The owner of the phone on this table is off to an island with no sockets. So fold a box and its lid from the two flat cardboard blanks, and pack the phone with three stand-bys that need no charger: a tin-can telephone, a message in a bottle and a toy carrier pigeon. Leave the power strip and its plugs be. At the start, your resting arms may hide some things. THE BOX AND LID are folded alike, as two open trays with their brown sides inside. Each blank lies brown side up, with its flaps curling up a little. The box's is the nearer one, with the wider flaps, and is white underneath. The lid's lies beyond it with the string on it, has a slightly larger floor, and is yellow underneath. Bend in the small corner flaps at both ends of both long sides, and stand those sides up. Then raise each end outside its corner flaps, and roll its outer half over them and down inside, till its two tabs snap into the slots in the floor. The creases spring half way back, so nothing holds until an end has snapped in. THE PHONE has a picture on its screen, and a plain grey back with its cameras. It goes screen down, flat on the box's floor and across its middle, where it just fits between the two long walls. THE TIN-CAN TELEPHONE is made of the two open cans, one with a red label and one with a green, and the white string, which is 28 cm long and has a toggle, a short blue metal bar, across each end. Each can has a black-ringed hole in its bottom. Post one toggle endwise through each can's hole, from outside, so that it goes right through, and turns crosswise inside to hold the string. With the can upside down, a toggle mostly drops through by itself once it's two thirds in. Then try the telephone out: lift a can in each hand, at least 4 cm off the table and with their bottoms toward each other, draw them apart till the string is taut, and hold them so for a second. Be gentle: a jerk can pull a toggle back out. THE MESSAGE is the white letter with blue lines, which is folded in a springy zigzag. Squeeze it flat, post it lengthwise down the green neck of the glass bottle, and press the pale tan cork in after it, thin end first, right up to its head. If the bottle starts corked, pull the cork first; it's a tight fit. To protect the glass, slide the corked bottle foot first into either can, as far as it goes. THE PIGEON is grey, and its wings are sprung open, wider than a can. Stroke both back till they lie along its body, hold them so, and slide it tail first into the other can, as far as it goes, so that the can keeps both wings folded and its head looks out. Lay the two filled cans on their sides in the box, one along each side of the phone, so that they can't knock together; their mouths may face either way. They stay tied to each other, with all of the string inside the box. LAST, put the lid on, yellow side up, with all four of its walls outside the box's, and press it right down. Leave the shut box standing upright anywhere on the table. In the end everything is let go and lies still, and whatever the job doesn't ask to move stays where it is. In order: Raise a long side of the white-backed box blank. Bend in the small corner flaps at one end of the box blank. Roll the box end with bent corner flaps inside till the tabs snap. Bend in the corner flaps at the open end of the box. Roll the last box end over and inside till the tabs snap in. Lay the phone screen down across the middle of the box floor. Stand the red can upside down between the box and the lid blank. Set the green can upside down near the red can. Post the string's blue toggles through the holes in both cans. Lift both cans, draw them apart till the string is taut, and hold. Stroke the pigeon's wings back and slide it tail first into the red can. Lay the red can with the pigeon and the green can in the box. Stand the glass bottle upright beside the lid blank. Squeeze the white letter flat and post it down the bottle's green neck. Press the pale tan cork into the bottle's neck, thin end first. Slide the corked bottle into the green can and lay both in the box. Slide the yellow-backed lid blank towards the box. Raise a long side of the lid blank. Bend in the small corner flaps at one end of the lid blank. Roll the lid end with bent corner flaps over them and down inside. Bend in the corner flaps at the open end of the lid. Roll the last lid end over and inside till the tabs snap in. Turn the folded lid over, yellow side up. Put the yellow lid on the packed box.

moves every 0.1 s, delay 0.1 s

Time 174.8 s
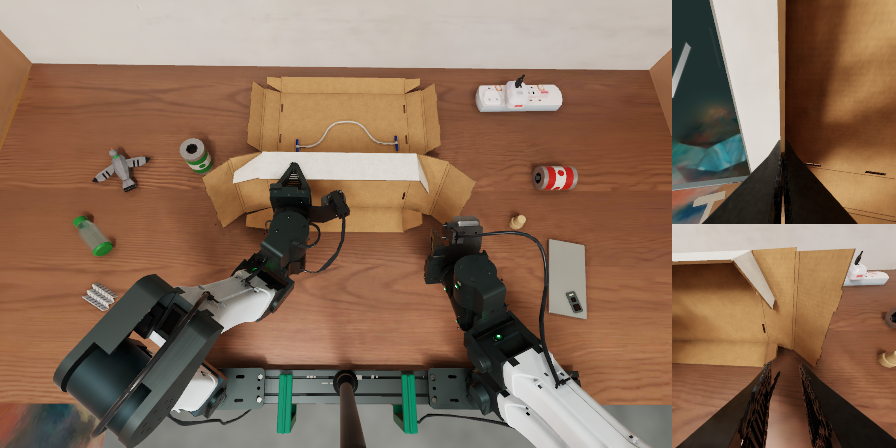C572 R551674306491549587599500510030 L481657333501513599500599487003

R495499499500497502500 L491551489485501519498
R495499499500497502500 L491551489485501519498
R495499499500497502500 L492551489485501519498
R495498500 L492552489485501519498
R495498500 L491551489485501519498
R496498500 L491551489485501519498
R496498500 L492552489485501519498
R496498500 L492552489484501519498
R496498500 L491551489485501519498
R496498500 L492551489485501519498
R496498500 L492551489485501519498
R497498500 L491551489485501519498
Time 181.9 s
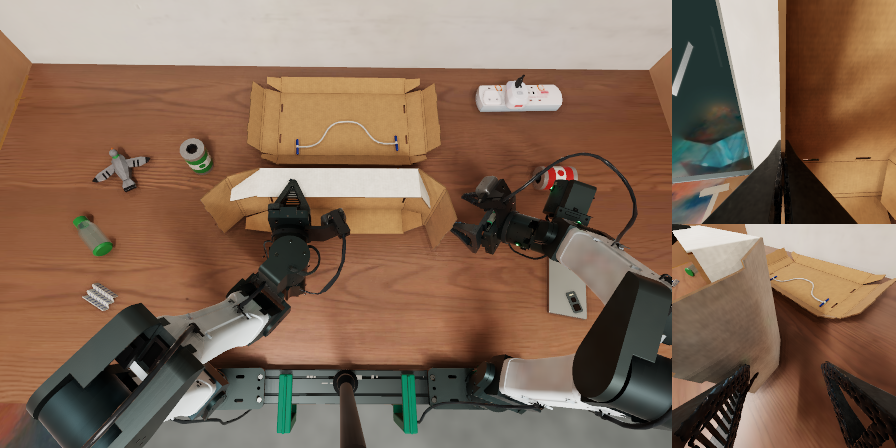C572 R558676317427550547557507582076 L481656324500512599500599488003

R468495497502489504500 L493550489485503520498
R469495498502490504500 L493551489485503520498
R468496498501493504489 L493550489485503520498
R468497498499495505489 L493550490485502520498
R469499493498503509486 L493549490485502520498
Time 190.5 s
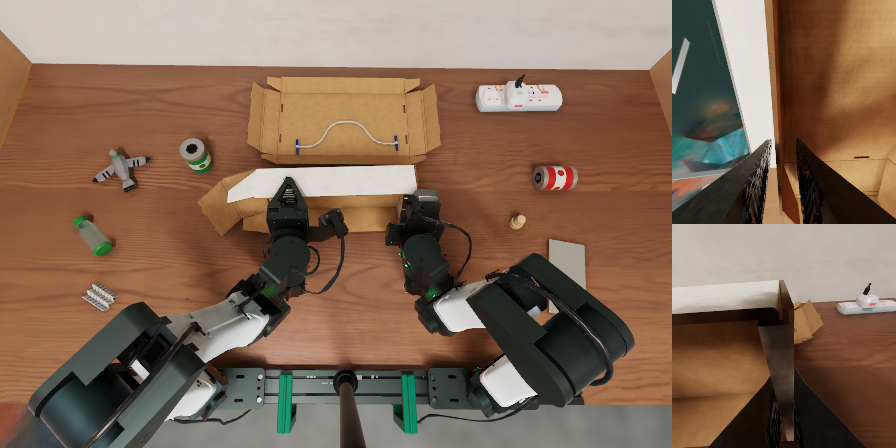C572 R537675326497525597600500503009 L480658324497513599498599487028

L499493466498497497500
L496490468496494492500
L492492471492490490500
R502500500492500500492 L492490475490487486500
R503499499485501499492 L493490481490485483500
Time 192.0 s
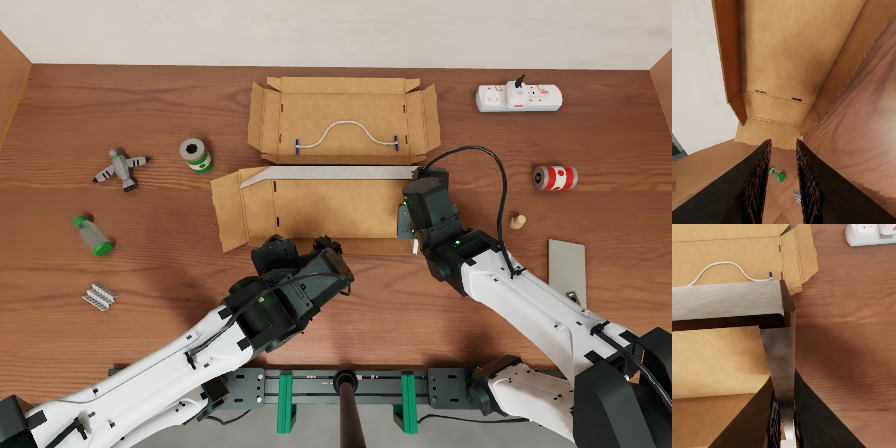C572 R542678320502581559600497500009 L474663295480571567528570435026

R496512500478497502492 L499502491485488484494
R497513500478497502492 L499504491485488484500
R497514499478497502492 L498505491485488485495
R497515499479497502492 L498506491484489486500
R497516497479497502492 L497507491484489486494
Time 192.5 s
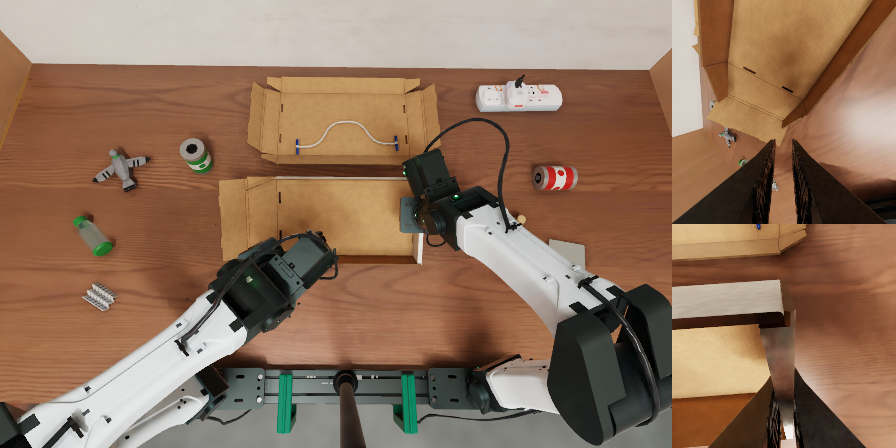C572 R544684316503596528600497499009 L469668290482587546547548426018

R498517496478497502492 L497508491484490486495
R498518496478497502492 L496508490484490487494
R499520495478497502492 L496509490483491488500
R499519495480497502492 L497509491484492488500
R499517496483498502492 L498507492486494489500
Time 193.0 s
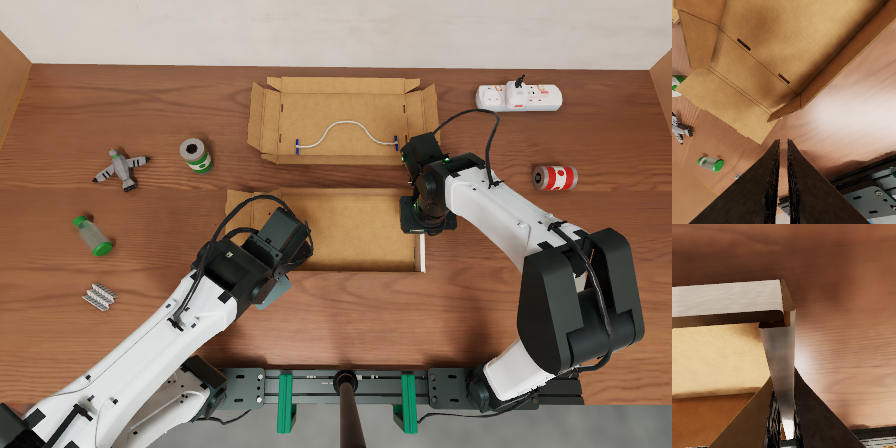C572 R545691311503600496600497500009 L465674286489597522564524426010

R499514498487498502492 L500504494489496491500
R498510501491498502492 L501501496493498494500
R500509503495498500492 L501501497494498495490
R502508504497498499492 L499501497494498495490
R505509503498499498492 L497502496493497495500
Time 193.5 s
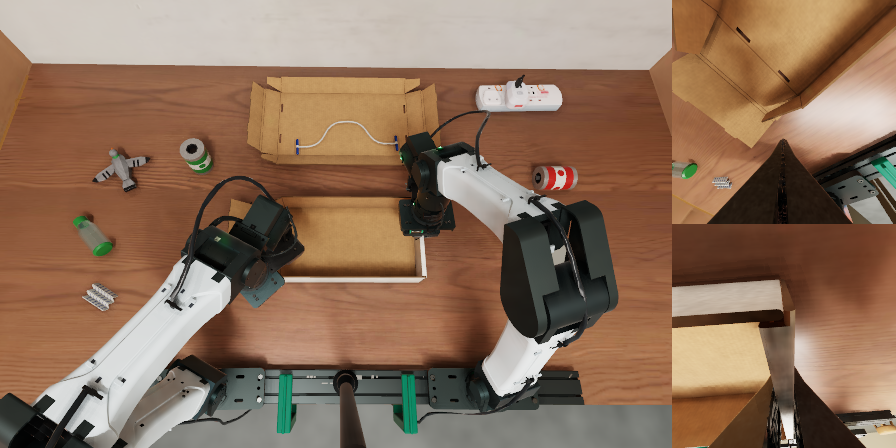C572 R545694309502599484600498501009 L464677283495599510569510428000

R507510503498499496492 L497502496493497496500
R509511502497499495492 L497503496493498496500
R510512502497499495492 L498501497495498496500
R510512502497499495492 L499499498497499497500
R509511502498499495492 L500498498
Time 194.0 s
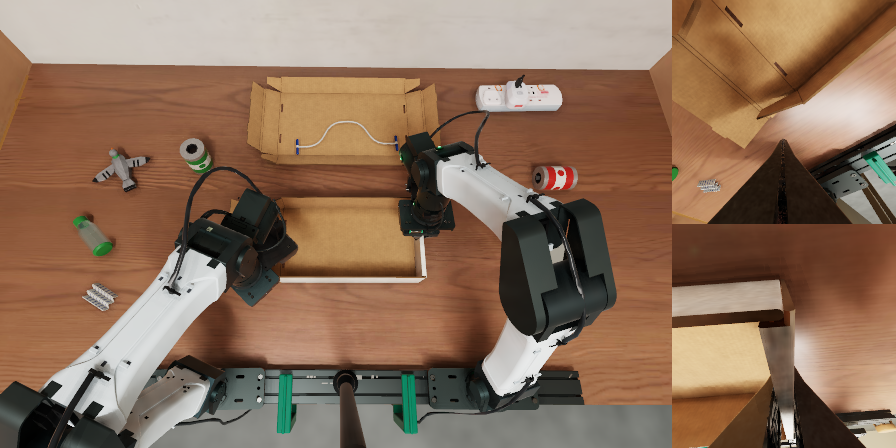C572 R545694309502599483600498501009 L463679282500600502572502430000

R509511502498499495492 L500498499
R509511502498499495492 L499498499
R509511502498499495492 L498498499
R509511502498499495492 L498498499
R509510501498499495492 L498498499
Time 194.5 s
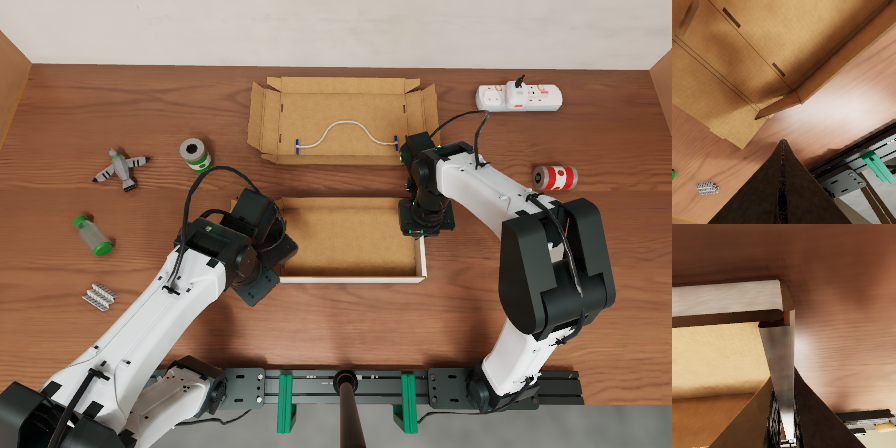C572 R545694309503598483600498501009 L463679282500600502572501430000

R509511501498499495492 L498498499
R509511501498499495492 L498498499
R509511500498499495492 L499498501
R510510500498499495492 L500498501
R510511500498499495492 L501498501
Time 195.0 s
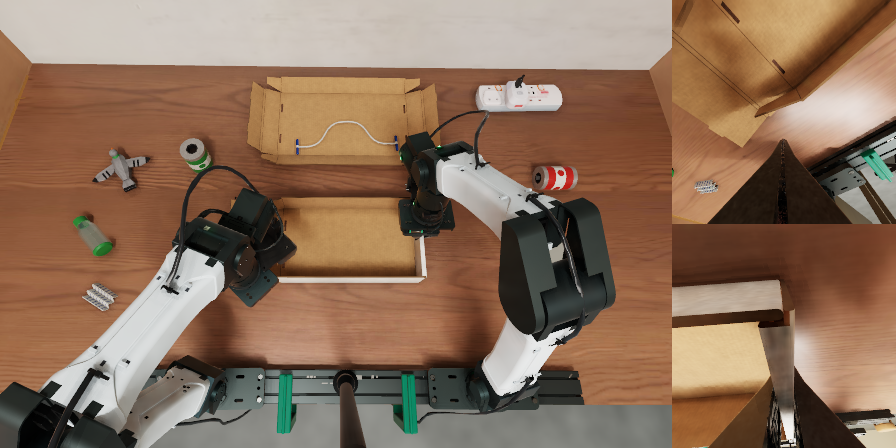C572 R545694309503598483600498501009 L462679282500600501572501430000

R510511500498499495492 L501498501
R510510500497499495492 L501498501
R510511500498499495492 L501498501
R509511501498499495492 L501498501
R509511500498499495492 L501498502
R509510500498499495492 L501498502
R510510500498499495492 L501498502
R509511500498499495492 L501498502
R509510500498499495492 L501498502
R510510500498499495492 L501498502
R510510500498499495492 L501498502
R509511500498499495492 L501498502
R509511499498499495492 L501499502
R510511500498499495492
R510511500498499495492
R509510500498499495492
R510510499497499495492 L501514500500498500500
R510510500498499495492 L501529500499496501500
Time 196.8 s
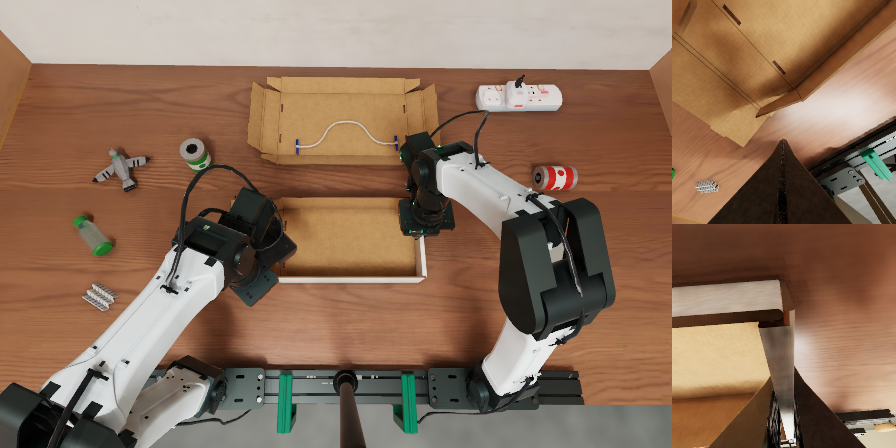C572 R545694309503598483600498501009 L463678282501600502572501430000

R509511500498499495492 L500540499497494501500
R509511500498499495492 L498544494494493502500
R509510500498499495492 L500529504495494502500
R510510500498499495492 L502515513496496502500
R509510500498499495492 L508507520498497501500
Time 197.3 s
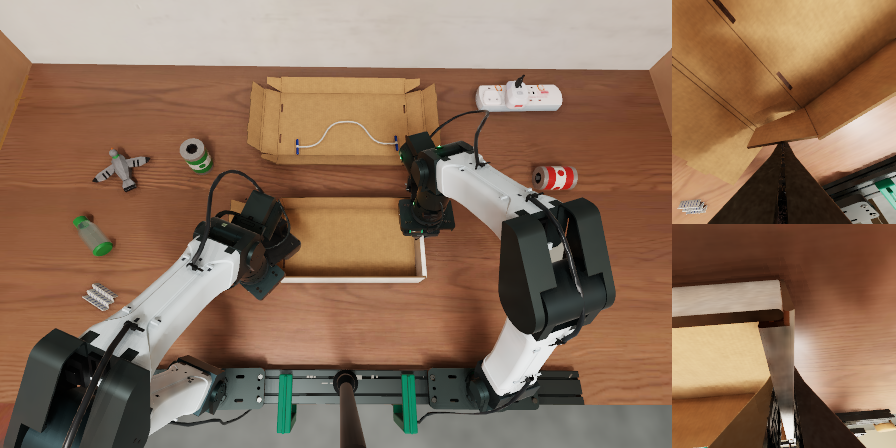C572 R545694309503598483600497501009 L464690286499600498575499434000

R509510500498499495492 L515501527
R509511500498499495492 L518500525
R510511500498499495492 L521501523
R509510500498499495492 L526502515
R509510499498499495492 L529502507
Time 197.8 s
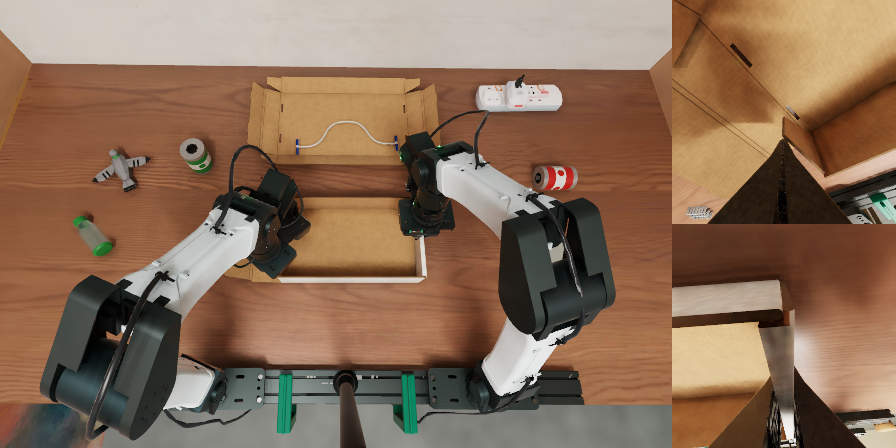C572 R545694309503598483600497501009 L470690296500600499576500435000

R509511500498499495492 L521502501
R509510500498499495492 L511502499
R510511499498499495492 L498490501
R509510500498499495492 L492477503
R509511500498499495492 L488469513502497499500
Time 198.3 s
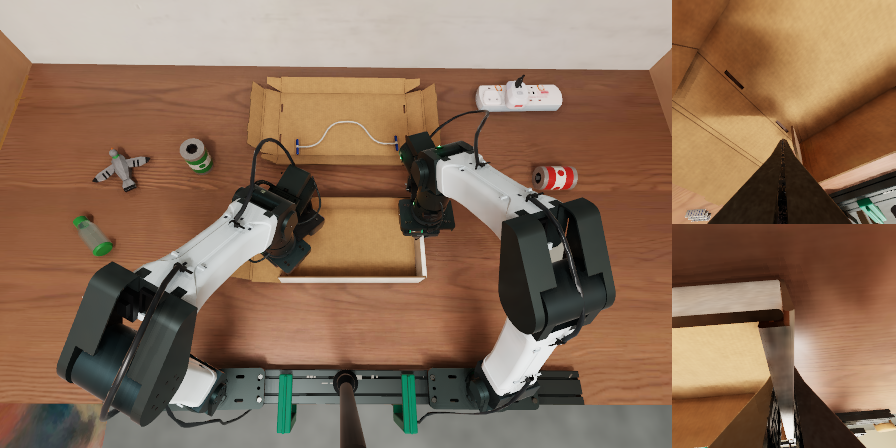C572 R545694309503598483600497501009 L474687296499600497576499436000

R509510500498499495492 L485465523505495498500
R509510500498499495492 L485474534508491497500
R509511500498499495492 L487485540509488496500
R510511500498499495492 L489494536508488497500
R509510500498499495492 L490501537506486497500
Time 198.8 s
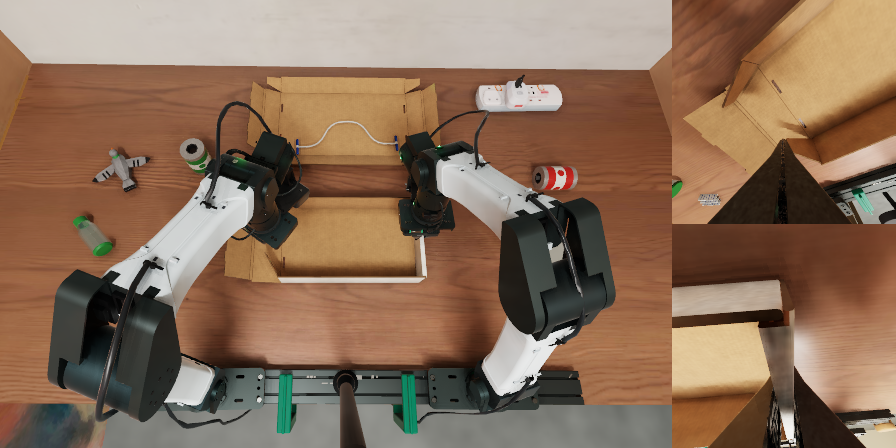C572 R545694309503598483600497501009 L469678309502600506584502445000

R509511499497499495492 L489504538506484497500
R509510500498499495492 L489503538506483497500
R509511500498499495492 L489503538506483496500
R509510500498499495492 L489504540506482496500
R509510500498499495492 L489506537505483496500
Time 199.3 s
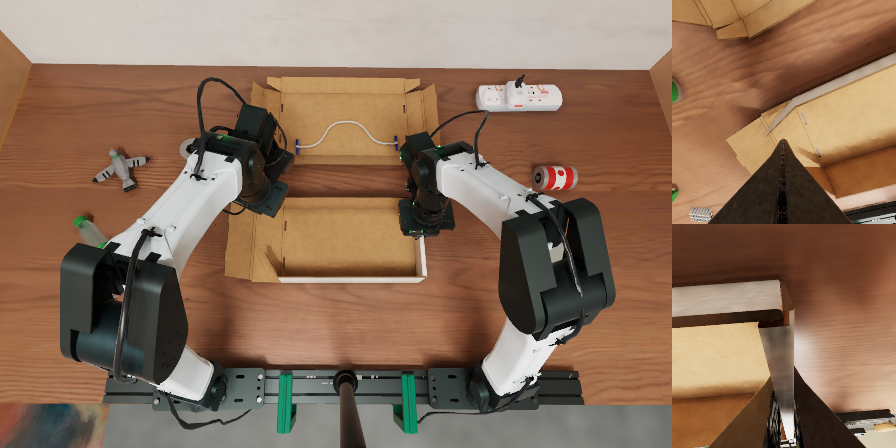C572 R545694309503598483600497501009 L465678323504599515592502460000

R509511500498499495492 L492520524503487497500
R509510500498499495492 L495533513501491498500
R509511499498499495492 L498539497499494499500
R509510500498499495492 L497543481495496500500
R509510500498499495492 L499532468494497501500
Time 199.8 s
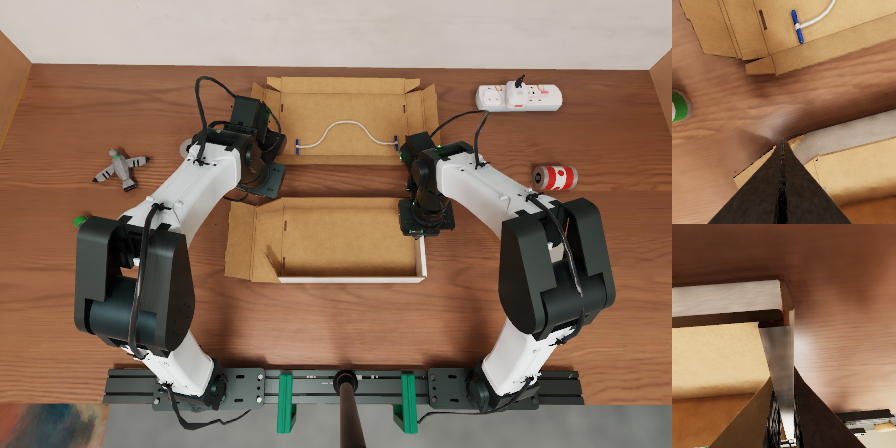C572 R545694309503598483600497501009 L464686333506597524596501472000

R509511500498499495492 L504519464495497501500
R510511500498499495492 L510509464497498501500
R509510499498499495492 L517499470
R509510499498499495492 L520496475
R509510500498499495492 L520498476
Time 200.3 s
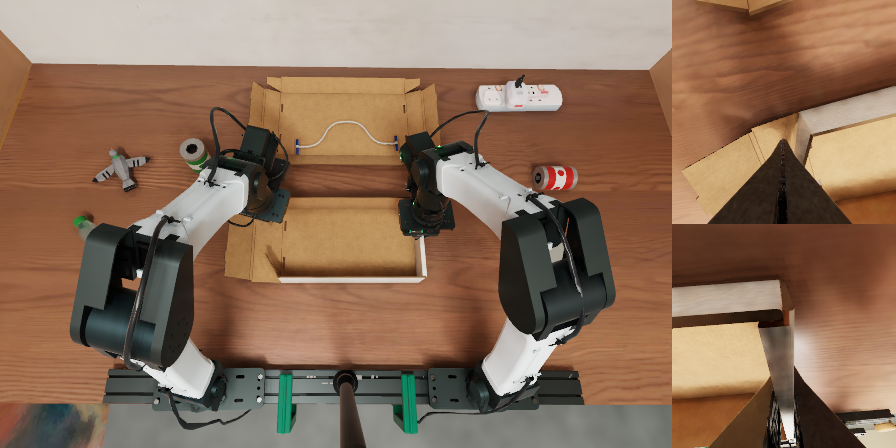C572 R545694309503598483600497501009 L468690321506598519596499472000

R509511500498499495492 L521501481501497501500
R509510500498499495492 L525501486501497501500
R509510499498499495492 L518501490
R509511500498499495492 L508501493
R509511499498499495492 L495488494
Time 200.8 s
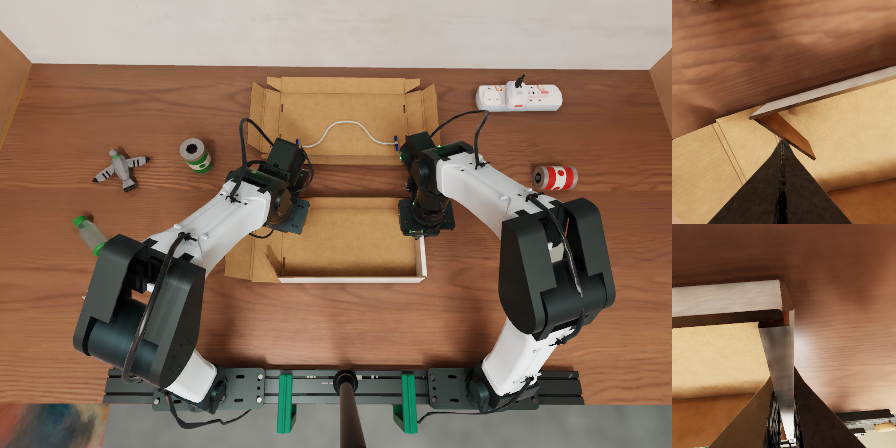C572 R545694309503598483600497501009 L475690317506598519596499473000

R509510499498499495492 L489474492
R509510499497499495492 L479464491500497498514
R509511500498499495492 L473459496502496495507
R509511500498499495492 L465471499500495491509
R509510500498499495492 L463484495497495488505
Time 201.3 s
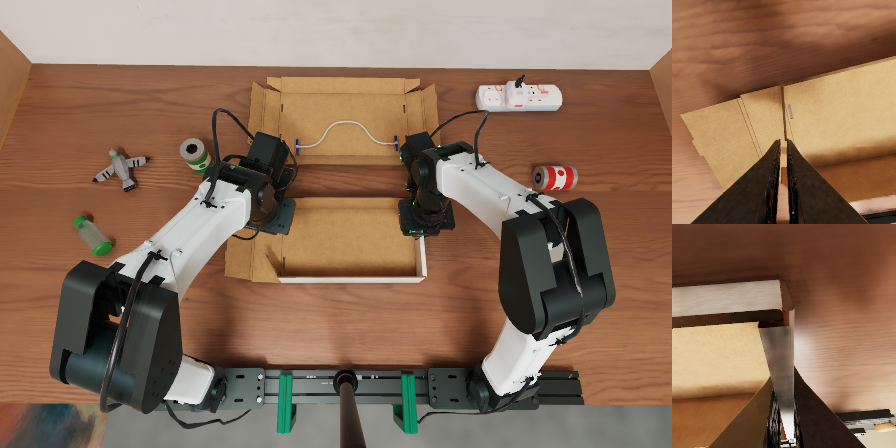C572 R545694309503598483600497501009 L466680314507599515598496480008

R509510500498499495492 L464494492495496487505
R509511500498499495492 L466497490494497487510
R509511500498499495492 L468498489494498486510
R509510499497499495492 L470498490495498487505
R509510499498499495492 L481499495497500490500
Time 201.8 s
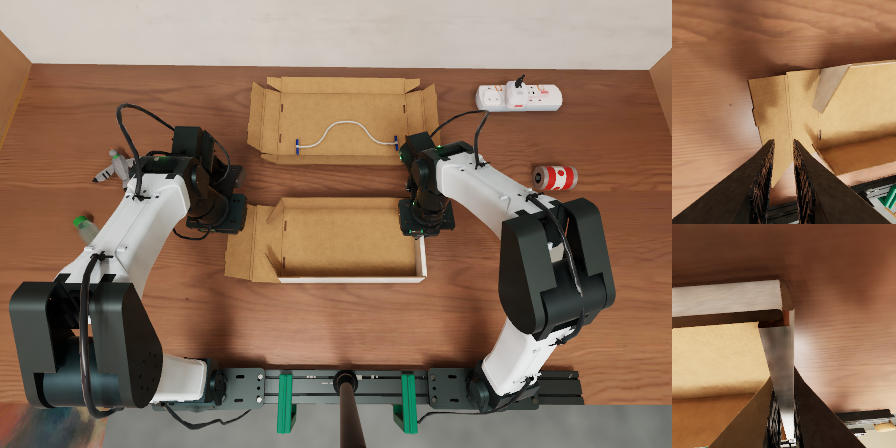C572 R545694309503598483600497501009 L449679309521598506598479493022

R509511500498499495492 L486501497497501491510
R509511500498499495492 L487502496497501492510
R509510500498499495492 L485502496497500492505
R509510500498499495492 L487502497498500493500
R509510500498499495492 L490502498498500494500
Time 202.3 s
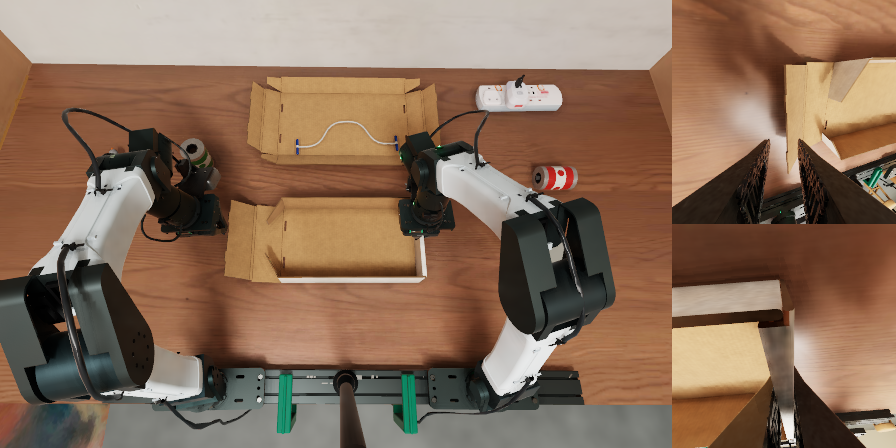C572 R545694309503598483600497501009 L442679308530595503595470497032

R509511500498499495492 L492502498498500495500
R509510500498499495492 L493502498498500496500
R509510500498499495492 L493502498499500496500
R509510500498499495492 L493503498499500496500
R509511500498499495492 L493503498498500497500
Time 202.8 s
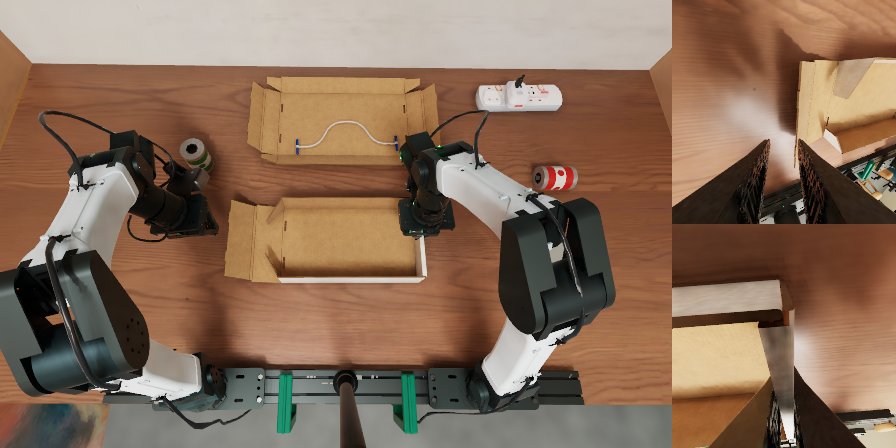C572 R545694309503598483600497501009 L438679307535594501594465500032

R509511500498499495492 L496503499
R509510499497499495492 L499502499
R509510500498499495492 L500502499
R509511500498499495492 L500502499
R509511500498499495492 L500502499
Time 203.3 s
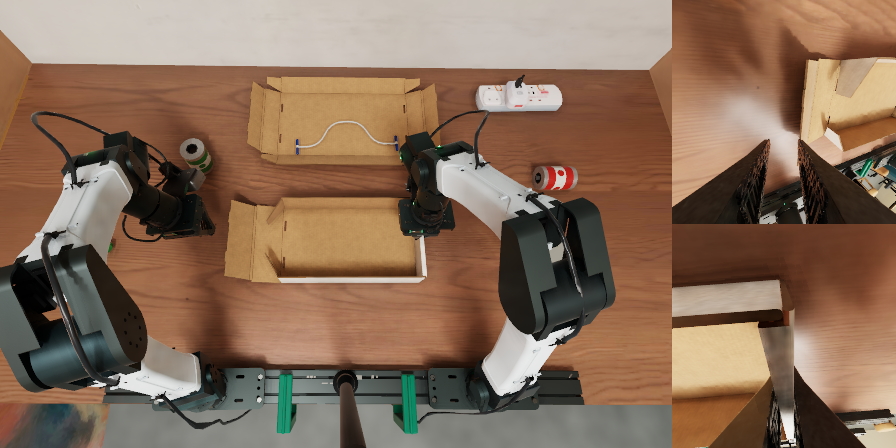C572 R545694309503598483600497501009 L437679307535594500594465500032

R509510499498499495492 L500502499
R509510500498499495492 L500502499
R509511499498499495492 L500502499
R509510500498499495492
R509511499497499495492
R509511499498499495492
R509510500498499495492
R509510500498499495492 L500515501500500499500
R509511500498499495492 L500530501500501498500
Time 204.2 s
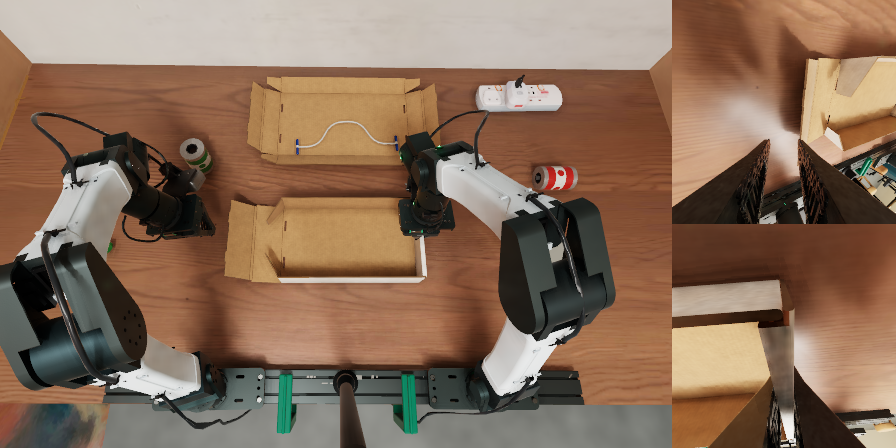C572 R545694309503598483600497501009 L437680307536593500593464500032

R509511500498499495492 L501536499
R509510500498499495492 L506542491496501496500
R509510499498499495492 L508543491497501495500
R509510500498499495492 L508532491498500495500
R509511500498499495492 L519518489497500491500
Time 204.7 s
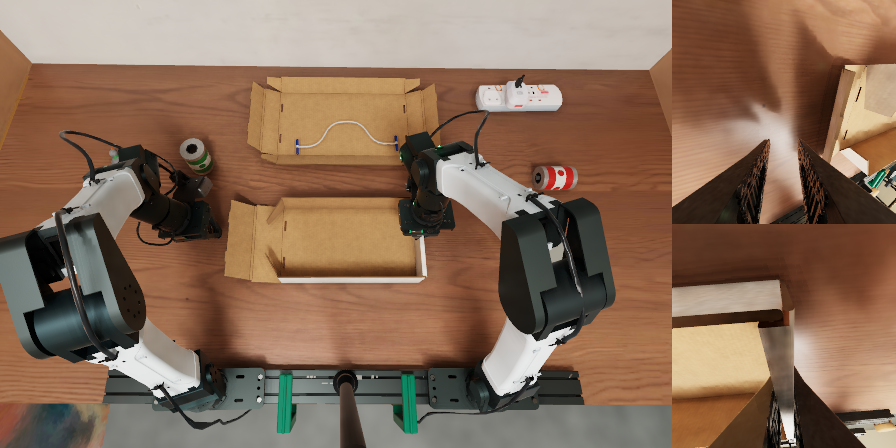C572 R545694309503598483600497501009 L437693309539592500592461499032

R509511499497499495492 L528506492499500488500
R509510500498499495492 L531501494499500482509
R509510500498499495492 L532498493498500478509
R509511500498499495492 L526495494499501475515
R509510500498499495492 L521489496500501473511
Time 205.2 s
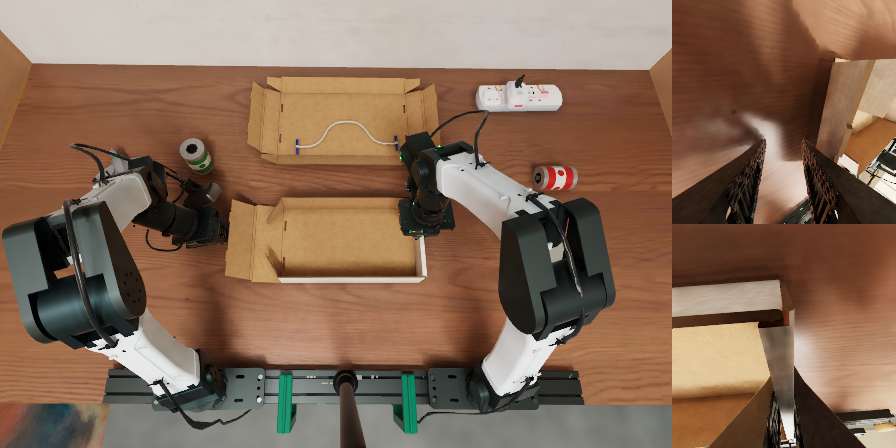C572 R545694309503598483600497501009 L446695306558582498582442501046

R509510500498499495492 L513485502503501473515
R509511500498499495492 L511484505505501473511
R509510500498499495492 L514483507507501479514
R509511499498499495492 L518482507507501485510
R509510500498499495492 L522481506506500490512
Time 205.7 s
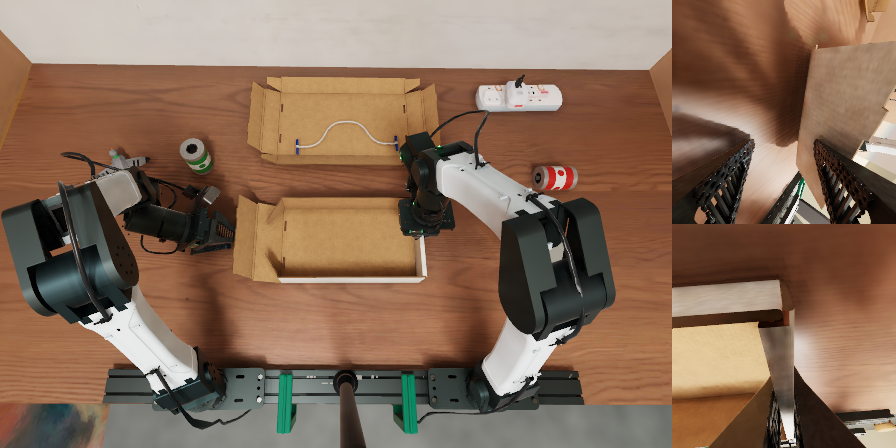C572 R545694309503598483600497501009 L449691305578562497562422504067

R509511499497499495492 L524482505504500492508
R509511499498499495492 L528486503503500492500
R509510500498499495492 L531490501503500491500
R509511499497499495492 L532493499502500491495
R509511500498499495492 L532494497500500491495
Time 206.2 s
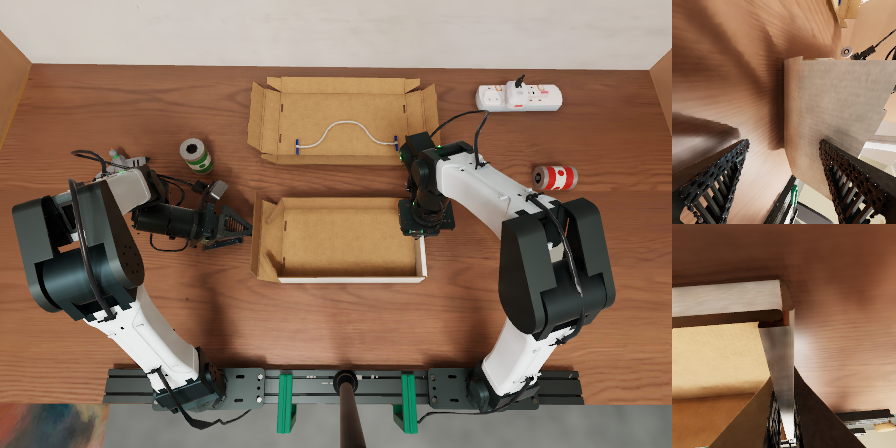C572 R545694309503598483600497501009 L456688308584554500554416500076

R509511500498499495492 L532494497499500493490
R509510499498499495492 L533495496498499495493
R509511500498499495492 L532493494498499502488
R509511500498499495492 L531489494497499508491
R509510499498499495492 L527490493496499515489
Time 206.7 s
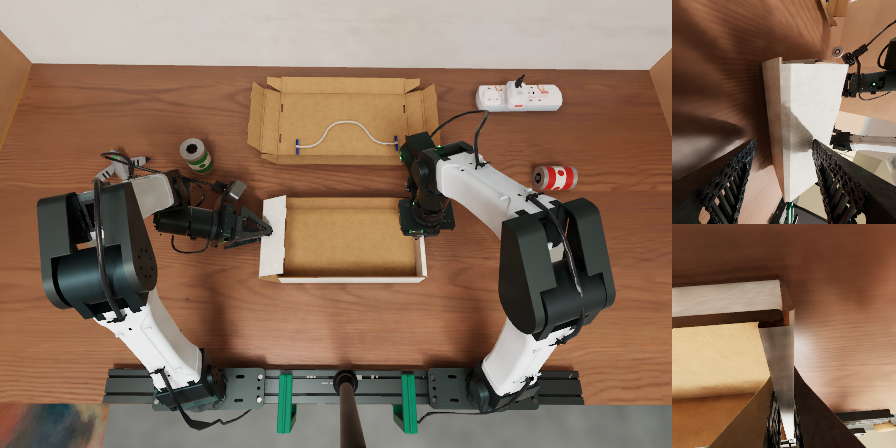C572 R545694309503598483600497501009 L467687309586552501552414496057

R509510500498499495492 L522496491494498521493
R509511499498499495492 L516502490493496525492
R509511500498499495492 L515504490493496526495
R509510499498499495492 L513506489494496526493
R509511499498499495492 L511508489495496527495
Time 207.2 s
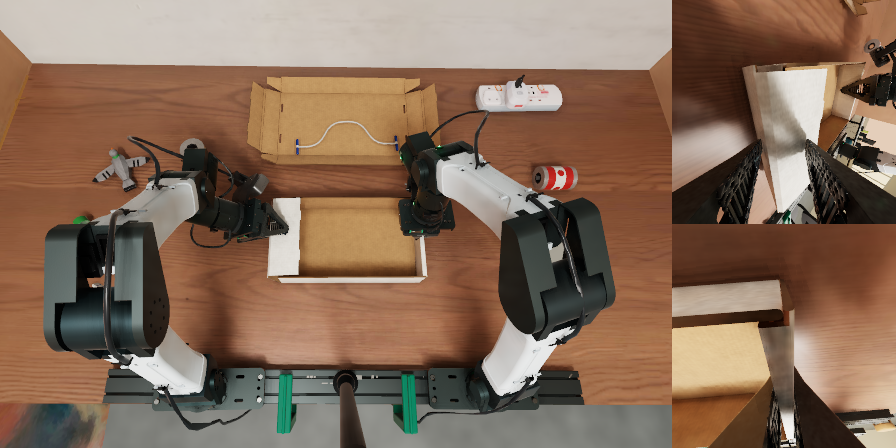C572 R545694309503598483600497501009 L474686309567575500575434496045

R509511499497499495492 L507510490496496527495
R509510499498499495492 L504511492497496528500
R508510500498500495492 L501512494498496529495
R508511499498500495492 L499511497500496530500
R508510499498500495492 L498511498501496529494
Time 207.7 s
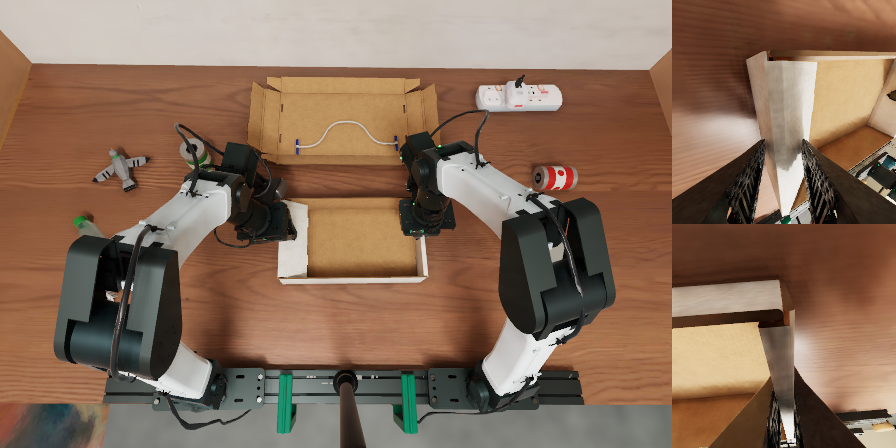C572 R545694309503598483600497502009 L476690308538593499593462497038

R508510499498500495492 L498512499501497529500
R508511499498500495492 L497514499501497525491
R508510499498500495492 L496515499501497521493
R508510499498500495492 L496516497500497517500
R508510499498500495492 L497514498500498515500
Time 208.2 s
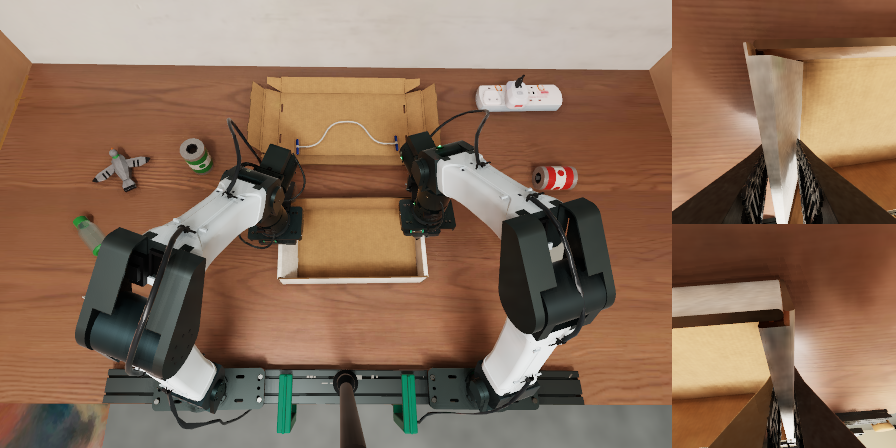C572 R545694309503598483600497502009 L475694307510600499600490498028

R508511499498500495492 L497509499501498512500
R508511499498500495492 L498505500502498508500
R508510499498500495492 L499502501502498506500
R508510499498500495492 L497502500502499505486
R508510499498500495492 L495502501502499505486
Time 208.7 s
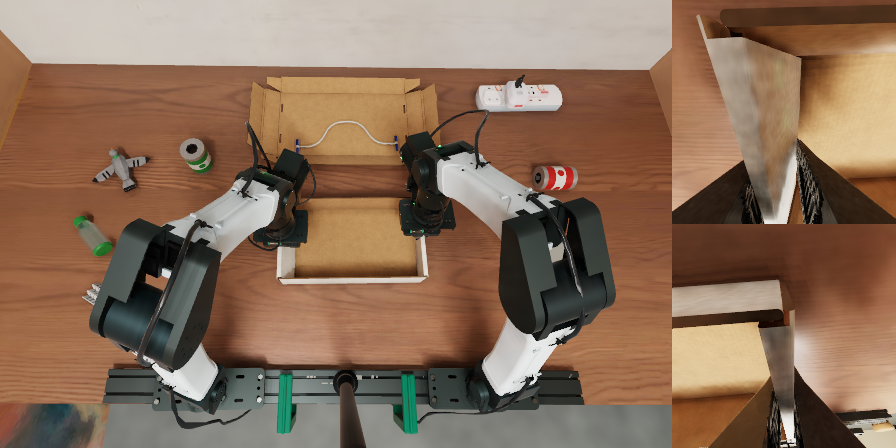C572 R545694309503598483600497502009 L474696307502600499600498499021

R508511499498500495492 L495502500501499503479
R508510499498500495492 L496502499501500502484
R507510499498500495492 L499501498501501501493
R508511499498500495492 L500501498501502501493
R507510499498500495492 L500501498501502501493
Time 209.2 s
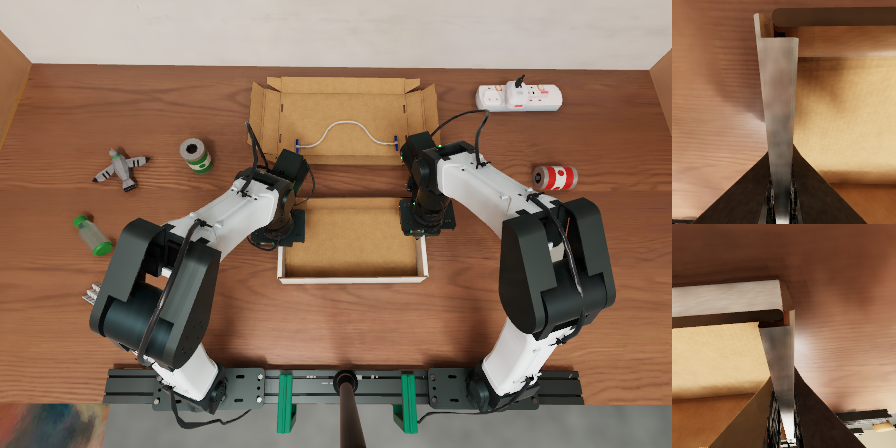C572 R546694309503598483600497502009 L473696307500600499600500501009

R507510499498500495492 L500501498
R507510499498500495492 L500502497
R508511499498500495492 L500502498
R508510499498500495492 L500502497
R507510499498500495492 L500501498
R507510499498500495492 L500502498
R508511499498500495492 L500502498
R508510499498500495492 L500501498
R507510499498500495492 L500501498
R507510499498500495492 L500501498
R508511499498500495492 L500501498
R508511499498500495492 L500501498
R507511499498500495492 L499501498
R507510499498500495492 L499501498
R502502488499499497492 L498499483500500500493
R496495476500498500492 L497496468499499500493
R496493475 L496495467
R495493470 L496495465
R493494468502498500492 L494495462
R494494470 L495495465500499502493
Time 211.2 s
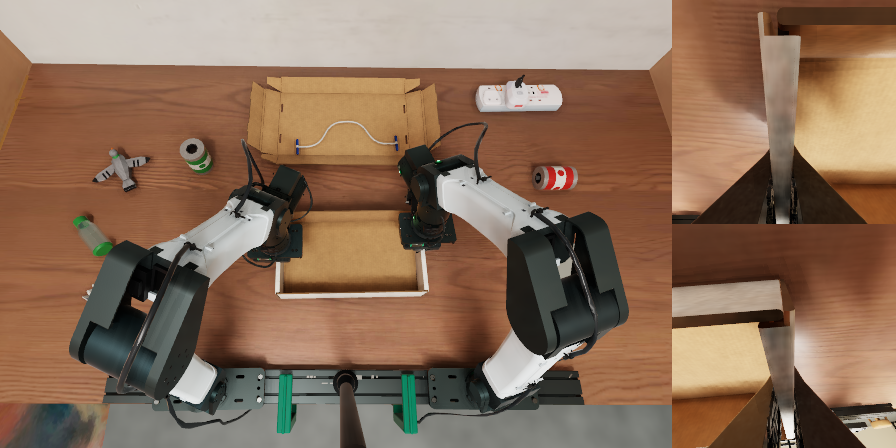C572 R545693300503598481600497503009 L472696297501600499600499502009

R494496473502498500492 L494497469
R494498476503498500492 L495499472
R493499477503498500492 L494500473
R495498486503498500492 L495499482
R496499489503498500492 L496500485
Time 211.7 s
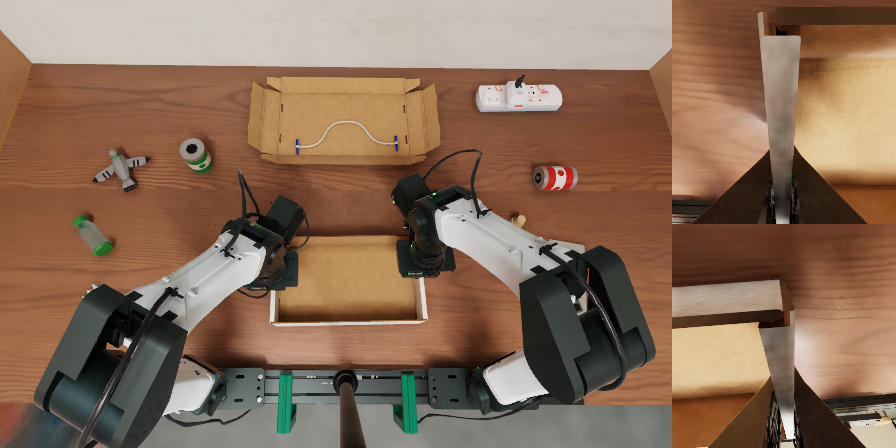C572 R543693287504598480600497503009 L470696284501600498600499502009

R496500490503498500492 L496500486
R497500489502498500492 L496500484
R497500490 L496501486
R497500491 L497501487
R498500490 L497501487
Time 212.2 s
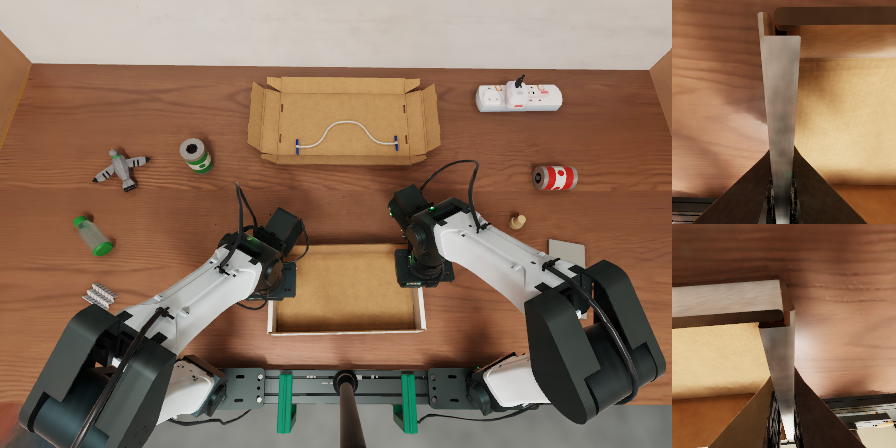C572 R542694283503598481600497503009 L469696280500600499600500502009

R498501490 L497502486
R498501490 L497502486
R498501492 L497502488
R499500494 L498502491
R499500496 L498501492
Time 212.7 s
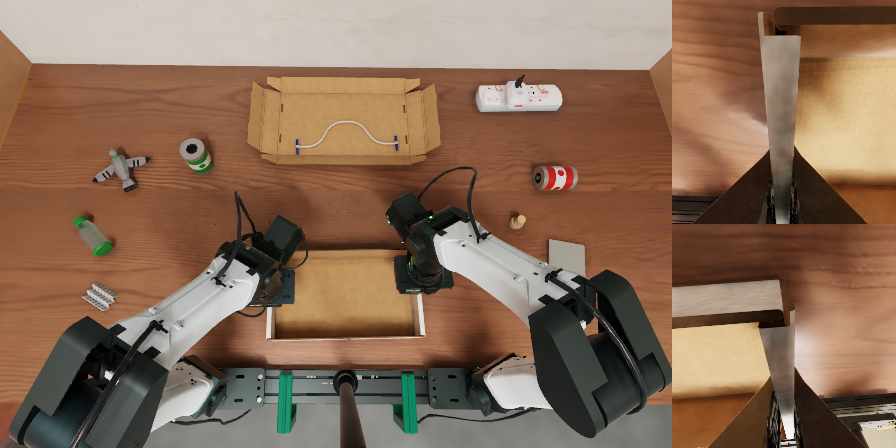C572 R542694281503598482600497503009 L469697278500600500600500502009

R499500497 L498501493
R499500497 L498501493
R499500497 L498501493
R499500497 L498501493
R499500497 L499501493
R499500497 L499501494
R499500498 L500501496
L499501497
L500501497
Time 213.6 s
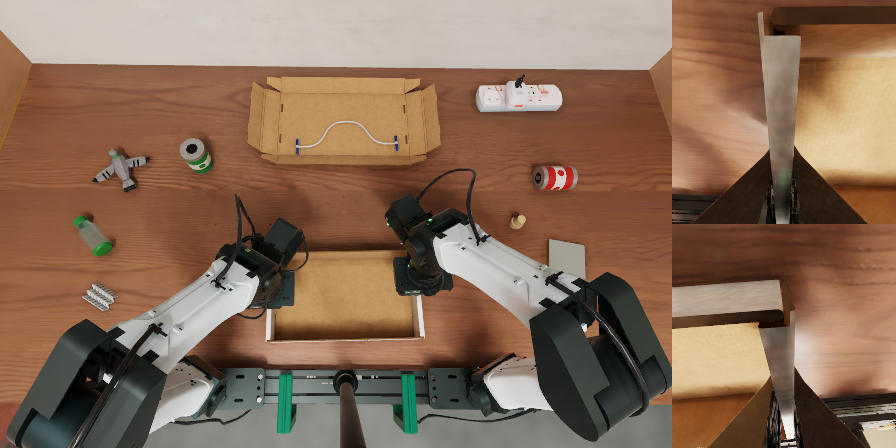C572 R541694280504598483600497503009 L469697278499600500600501502009

L500501497
L500501497
L499501497
L499501497
R500500499500498500527 L499501497499499500528
R500500500500499500527 L499501498499499500528
R500500501500500501519 L500500499500499500519
R499499503500503502500
R499499502500503502500
